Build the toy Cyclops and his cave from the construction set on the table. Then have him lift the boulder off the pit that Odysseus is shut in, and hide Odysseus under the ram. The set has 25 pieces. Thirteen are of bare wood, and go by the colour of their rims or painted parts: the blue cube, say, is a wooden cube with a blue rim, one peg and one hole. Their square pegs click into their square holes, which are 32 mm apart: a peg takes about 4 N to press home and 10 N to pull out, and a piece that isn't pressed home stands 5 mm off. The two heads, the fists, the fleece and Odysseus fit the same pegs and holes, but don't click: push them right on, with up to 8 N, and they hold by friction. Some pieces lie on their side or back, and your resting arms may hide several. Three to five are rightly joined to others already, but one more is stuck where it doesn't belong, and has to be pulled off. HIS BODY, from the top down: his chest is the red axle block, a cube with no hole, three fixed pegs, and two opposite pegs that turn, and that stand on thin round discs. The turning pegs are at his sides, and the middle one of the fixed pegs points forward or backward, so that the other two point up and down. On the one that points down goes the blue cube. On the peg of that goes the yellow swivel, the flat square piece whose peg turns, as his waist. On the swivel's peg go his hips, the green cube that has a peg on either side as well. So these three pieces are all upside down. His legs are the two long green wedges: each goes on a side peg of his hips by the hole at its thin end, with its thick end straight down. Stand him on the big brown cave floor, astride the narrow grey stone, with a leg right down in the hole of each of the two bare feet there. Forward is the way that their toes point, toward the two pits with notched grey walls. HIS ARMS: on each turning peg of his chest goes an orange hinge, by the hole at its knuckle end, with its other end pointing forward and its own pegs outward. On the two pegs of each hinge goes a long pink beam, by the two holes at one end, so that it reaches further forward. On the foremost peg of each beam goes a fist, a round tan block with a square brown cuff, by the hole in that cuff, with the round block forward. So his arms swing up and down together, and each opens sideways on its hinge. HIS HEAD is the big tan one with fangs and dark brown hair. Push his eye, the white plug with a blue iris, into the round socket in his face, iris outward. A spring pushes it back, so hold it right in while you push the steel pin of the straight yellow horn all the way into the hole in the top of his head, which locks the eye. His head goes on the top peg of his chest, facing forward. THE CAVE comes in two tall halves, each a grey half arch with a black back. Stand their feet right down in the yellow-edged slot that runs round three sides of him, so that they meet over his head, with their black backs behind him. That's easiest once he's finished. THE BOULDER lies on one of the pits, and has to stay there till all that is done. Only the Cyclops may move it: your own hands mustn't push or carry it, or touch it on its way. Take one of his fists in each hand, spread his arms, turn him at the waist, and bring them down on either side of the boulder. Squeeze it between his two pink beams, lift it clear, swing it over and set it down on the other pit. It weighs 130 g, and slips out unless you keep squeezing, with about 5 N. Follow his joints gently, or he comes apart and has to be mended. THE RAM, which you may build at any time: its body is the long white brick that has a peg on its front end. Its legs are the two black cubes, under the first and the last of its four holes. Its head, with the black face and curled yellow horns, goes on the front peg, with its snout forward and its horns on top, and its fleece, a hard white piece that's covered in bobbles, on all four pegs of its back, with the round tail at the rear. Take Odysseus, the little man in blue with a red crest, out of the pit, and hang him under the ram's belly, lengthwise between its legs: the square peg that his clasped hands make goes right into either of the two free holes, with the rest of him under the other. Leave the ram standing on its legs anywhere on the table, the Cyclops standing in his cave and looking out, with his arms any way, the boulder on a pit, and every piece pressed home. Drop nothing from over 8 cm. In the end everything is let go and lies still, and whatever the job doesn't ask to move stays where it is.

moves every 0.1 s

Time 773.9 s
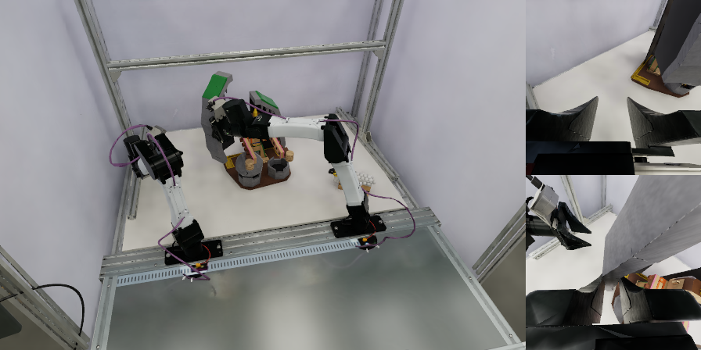C543 R452684504429533562563488577023 L410711517555509583583499445056

R489498528504505510490
R491497524503504509490
R495503524503508508490
R497502521503511508490
